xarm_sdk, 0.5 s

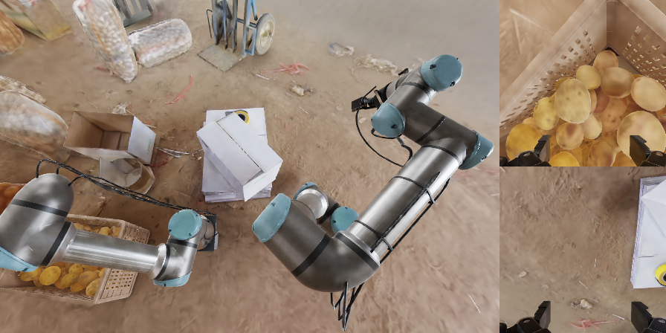R 375 -374 717, 47 0 -88, 1 100 1, 87. L -39 1061 290, -14 13 -98, 61 -77 -19, 87. Camera -157 46 1299, 45 1 -89, 0 -100 -2
right.set_servo_cartesian([375.0, -373.8, 716.7, 179.7, 28.2, 179.3])
right.set_gripper_position(846)
left.set_servo_cartesian([-39.1, 1060.7, 289.6, -169.0, 1.5, 38.8])
left.set_gripper_position(845)

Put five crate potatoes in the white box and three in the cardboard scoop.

right.set_gripper_position(847)
left.set_servo_cartesian([-167.2, 1031.4, 244.9, -165.7, 4.7, 32.0])
left.set_gripper_position(850)
